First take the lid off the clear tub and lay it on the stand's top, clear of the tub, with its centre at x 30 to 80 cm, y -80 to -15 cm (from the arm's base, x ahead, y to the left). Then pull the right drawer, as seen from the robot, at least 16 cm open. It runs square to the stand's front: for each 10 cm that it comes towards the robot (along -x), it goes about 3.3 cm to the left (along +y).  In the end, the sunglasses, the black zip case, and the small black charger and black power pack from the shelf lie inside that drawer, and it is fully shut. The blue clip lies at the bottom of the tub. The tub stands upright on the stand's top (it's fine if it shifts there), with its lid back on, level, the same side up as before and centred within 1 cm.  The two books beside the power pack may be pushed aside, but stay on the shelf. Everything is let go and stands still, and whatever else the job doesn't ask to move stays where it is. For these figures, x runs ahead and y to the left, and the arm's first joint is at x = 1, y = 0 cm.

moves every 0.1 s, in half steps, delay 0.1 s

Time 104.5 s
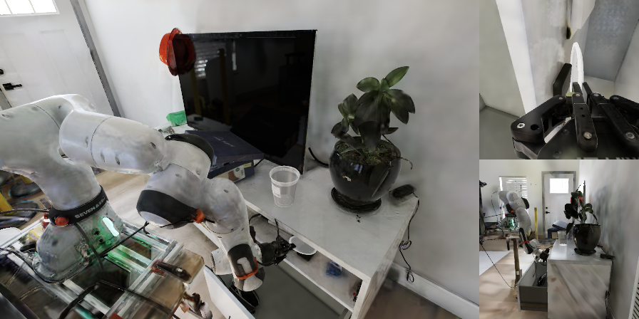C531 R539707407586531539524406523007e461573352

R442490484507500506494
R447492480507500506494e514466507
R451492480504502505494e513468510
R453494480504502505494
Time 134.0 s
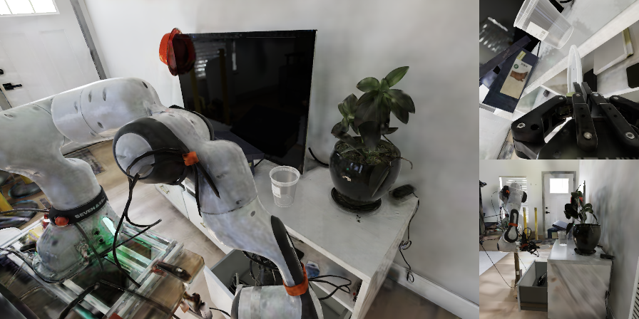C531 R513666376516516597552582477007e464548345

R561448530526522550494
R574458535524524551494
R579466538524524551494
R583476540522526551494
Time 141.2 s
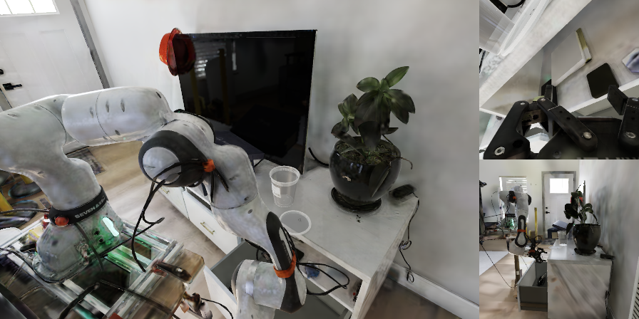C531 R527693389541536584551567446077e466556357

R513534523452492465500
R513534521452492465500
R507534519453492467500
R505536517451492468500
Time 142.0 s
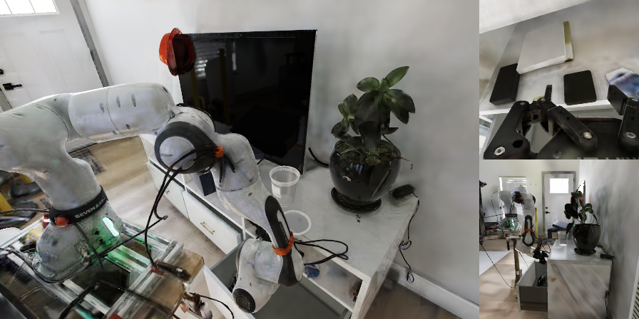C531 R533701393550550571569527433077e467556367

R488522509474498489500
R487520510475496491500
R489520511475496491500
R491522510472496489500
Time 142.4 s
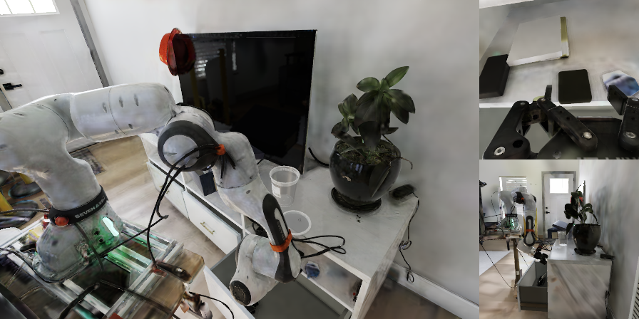C531 R534704394553553566572513432077e467556370

R490524513471496488500
R490522513476498492500
R487516510481498497500
R488512507487498499500
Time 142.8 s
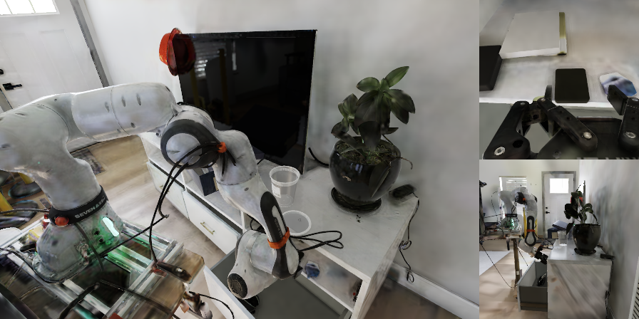C531 R534706395556555562573504431077e467557372

R488510503489498500500
R487508501490500502500
R488508503492500501500
R489506504494500502500
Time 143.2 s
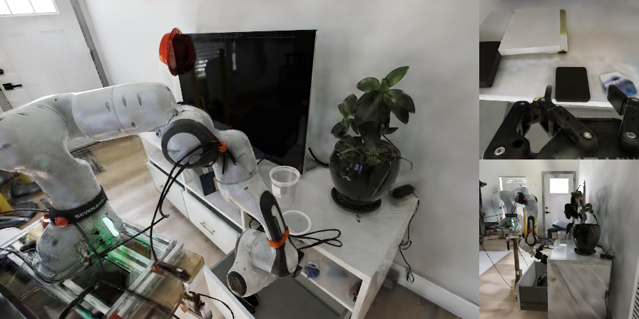C531 R534707395556556561573501432077e467557373

R491502506
R494500502
R496496500
R497496499
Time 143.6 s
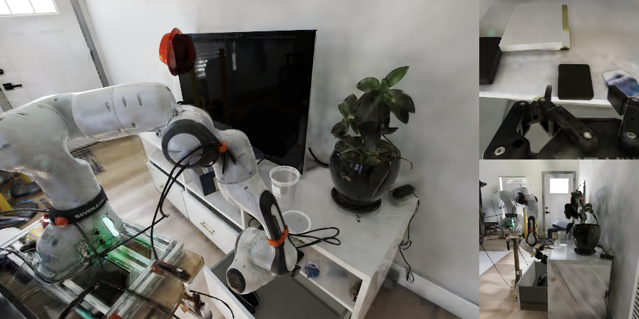C531 R533708396555558560573500432077e467557373

R497494499
R499494498
R500494500
R502494499
R502494499
R502496499
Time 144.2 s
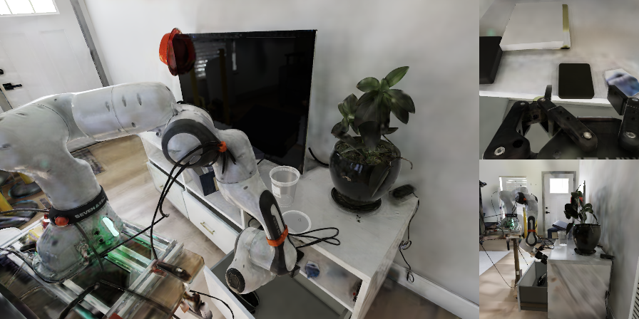C531 R533708396555558560573500432077e467557373

hold
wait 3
R509514512
R517524521500502500500
R520526522
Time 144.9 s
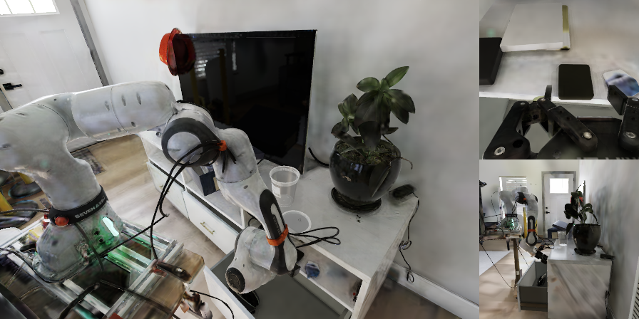C531 R533707396556558560573501432077e467556374

R523536525
R525542525498502501500
R524546523
R521546522
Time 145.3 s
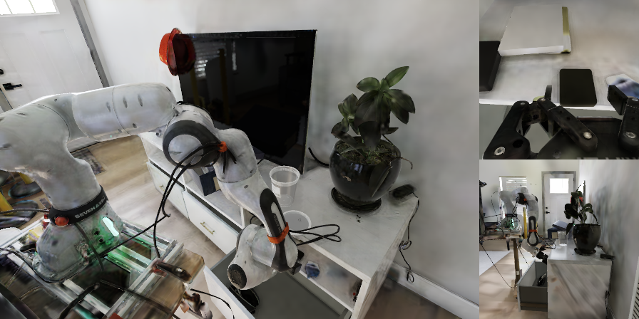C531 R535709399556558559572500431077e466558374

R520540518
R519538514
R519536514
R520536513
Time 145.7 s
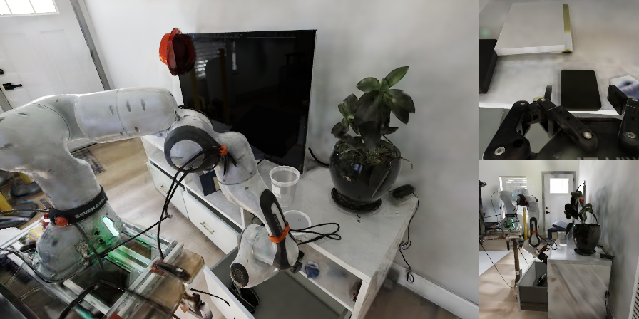C531 R536711401557558559572499431077e466561375

R519538516
R516536513
R513532512
R510528509
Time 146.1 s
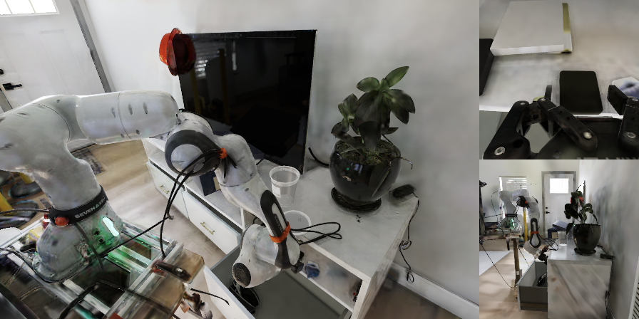C531 R538713402557558559572499431077e465563376

R509524507
R507522506
R507522506
R507518506
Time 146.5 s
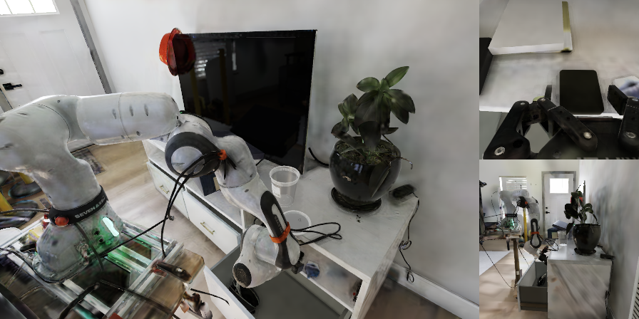C531 R538714402557558559572500431077e465565376

R509512505
R510506503
R508500499
R505498496
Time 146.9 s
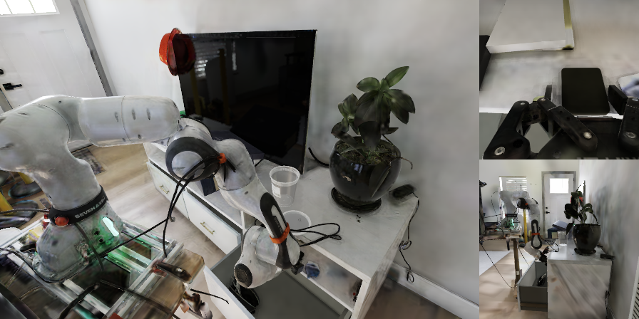C531 R539716403556558559572501430077e464568377

R500496496
R499498496
R497498499
R496498501
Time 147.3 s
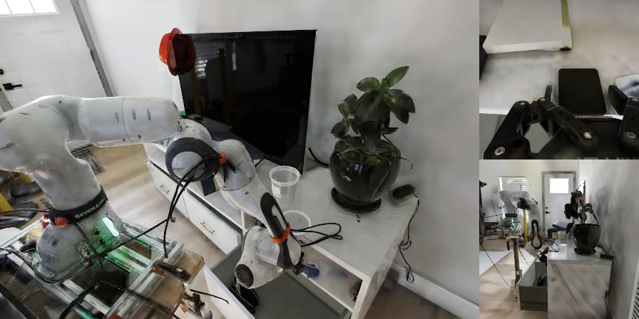C531 R539716403557558559572500430077e464568377

R496498501
R496498501
R498498501
R497496499
R497496499
R497496499
R498496501502500499460
R498496501502500499460
R498496501502500499460
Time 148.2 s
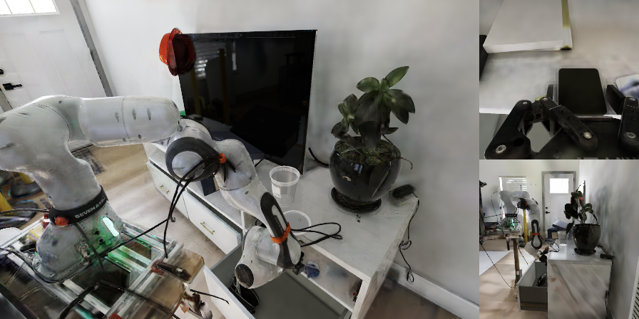C531 R539716403556558559572500431068e464568377

R498496501502500499460
R498496501502500499460
R498496501502500499460
R498496501502500499460
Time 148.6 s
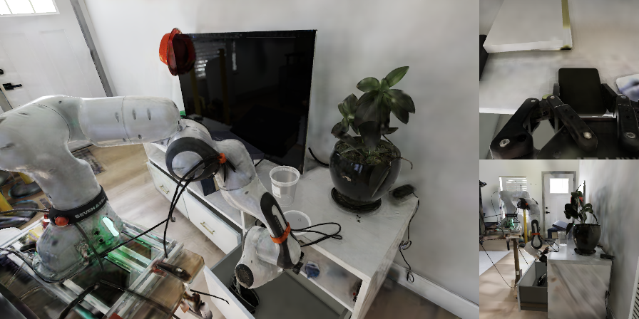C531 R539716403556558559572500431059e464568377

hold
hold
hold
hold
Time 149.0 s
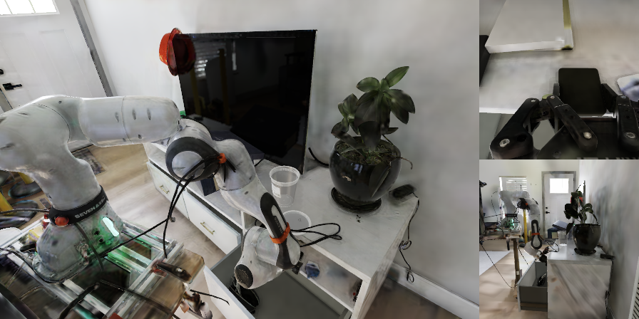C531 R539716403556558559572501431059e464568377

R502498499
R504498499
R504498499
R504498499
R504498499
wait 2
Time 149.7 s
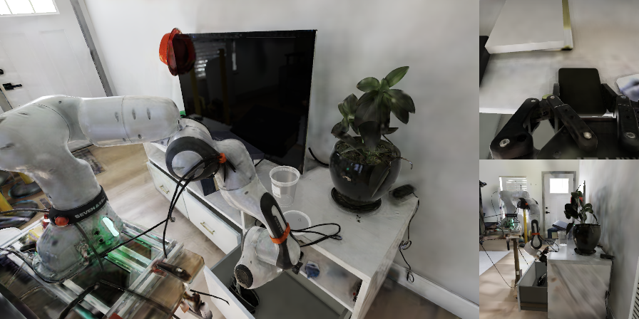C531 R539716403556558559572501431059e464568377

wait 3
R480484488499502503490
R462468474498502505490
R437460467497508514490
R421454462494512522490
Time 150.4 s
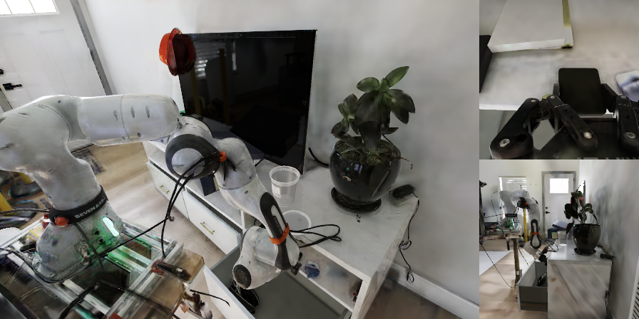C531 R535715400556559558571503429059e465563376

R419456470494512524490
R413472476492512533490
R409492482489514543490
R410520490489516547490
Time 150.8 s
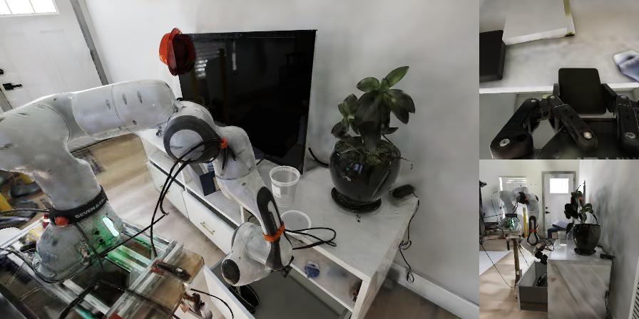C531 R524711395551568553565510425059e467554376

R413542502489514547490
R430542508491510538490
R435554510492508535490
R437566510492508533490
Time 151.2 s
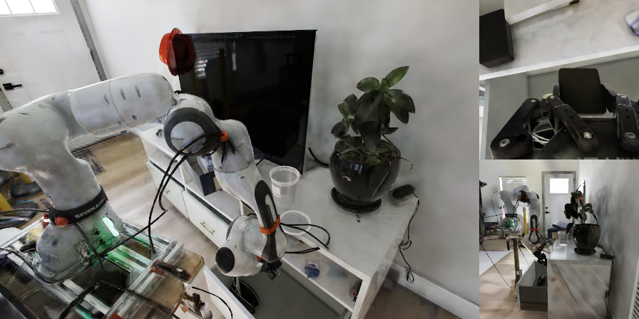C531 R514715395542577547557518420059e467552378

R436576506492510533490
R436586506493510531490
R437592503493510531490
R441594502492510529490
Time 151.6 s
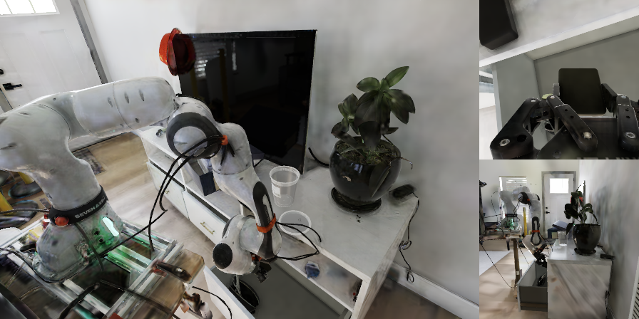C531 R503722396533583544548525416059e466556381

R442596501491510527490
R444596505492510524490
R448594505492510523490
R465576503491506516490
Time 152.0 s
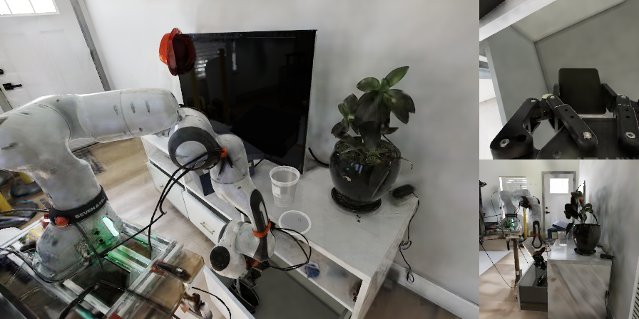C531 R493732396525588541539530413059e464563382

R471570503493504514490
R480562504492504512490
R482556503492504512490
R484552502491504510490
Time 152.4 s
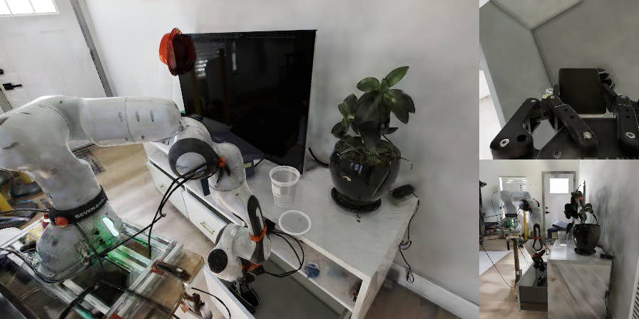C531 R487739397521589540534532411059e462570383

R486548501493502509490
R487544501492500507490
R489540500492500507490
R491538499492500507490
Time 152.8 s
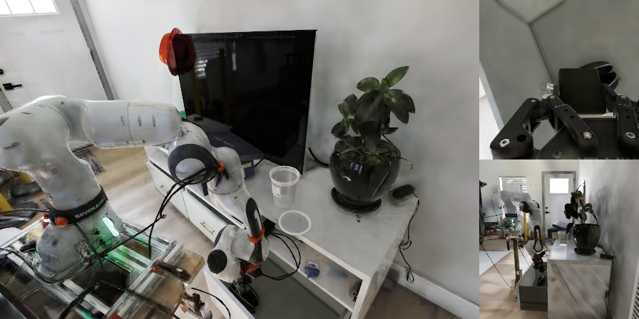C531 R484743398519590539530532410059e461574383

R492538501492500507490e478538521
R492536501492500507490e479536523
R493532498493498505490
R498528494493496503490
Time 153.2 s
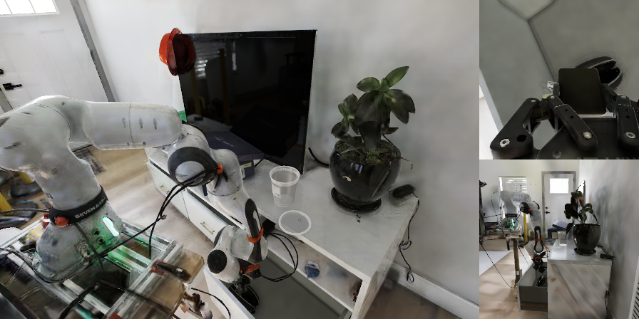C531 R482745399517591538528533410059e460576384

R503524490493496503490
R504522488493498503490
R504522488493498503490
R505522490492496501490
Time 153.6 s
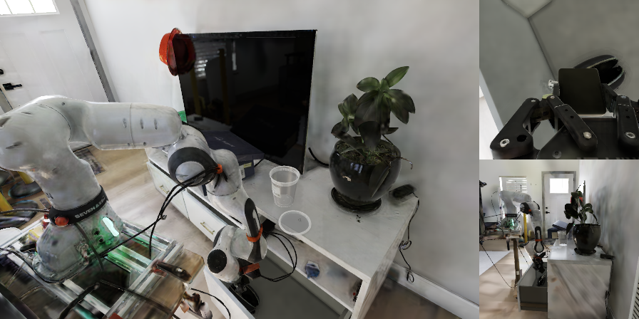C531 R482746399517591538528533410059e459577385

R503520492494496500490
R503514497
R504508499
R504502499
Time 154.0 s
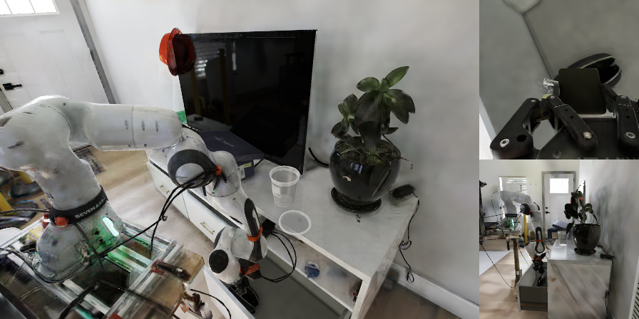C531 R482749398515592535529530409059e458579386

R504498499
hold
hold
hold
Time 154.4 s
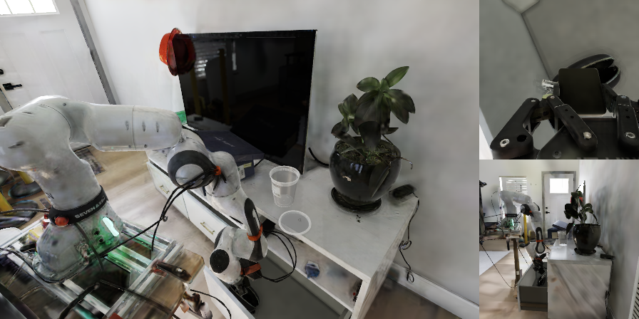C531 R483749398516592535529530409059e458580387

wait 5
R498496501501502502520
R498496501501502502520
R498496501500500500520
R498496501500500500512
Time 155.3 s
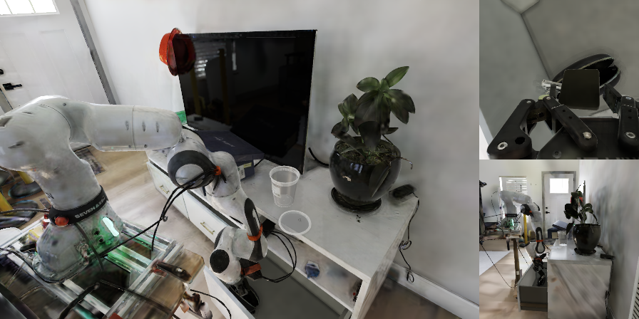C531 R483749398516592535529530409071e458580387

hold
hold
hold
hold
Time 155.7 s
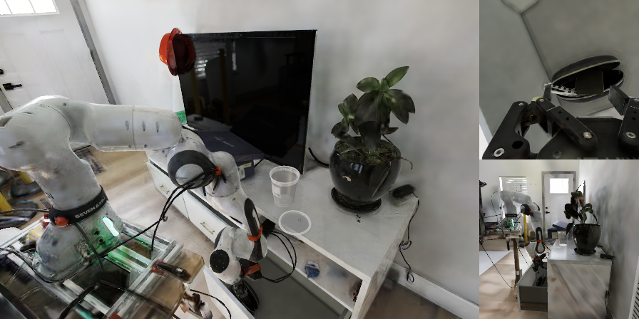C531 R482749398515592535529530409079e458579387

hold
hold
hold
hold
